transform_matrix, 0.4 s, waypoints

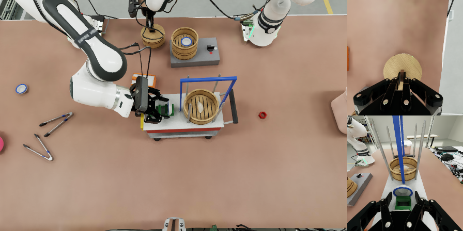R 530 -13 212, -4 81 -59, 100 4 -1, 74. L -11 -114 91, -1 -1 -100, -100 -2 1, 13. Camera 829 27 933, -35 -2 -94, 0 100 -2
right matrix: -0.017 0.999 -0.036 0.530 0.586 0.039 0.809 -0.013 0.810 -0.007 -0.586 0.212; gripper: 0.074
left matrix: 0.018 -1.000 -0.006 -0.011 -1.000 -0.018 -0.006 -0.114 0.006 0.006 -1.000 0.091; gripper: 0.013

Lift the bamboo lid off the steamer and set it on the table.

right matrix: -0.018 0.999 -0.036 0.530 0.586 0.040 0.809 -0.014 0.810 -0.007 -0.586 0.213
left matrix: 0.019 -1.000 -0.007 0.033 -1.000 -0.019 -0.004 -0.080 0.004 0.007 -1.000 0.206; gripper: 0.000
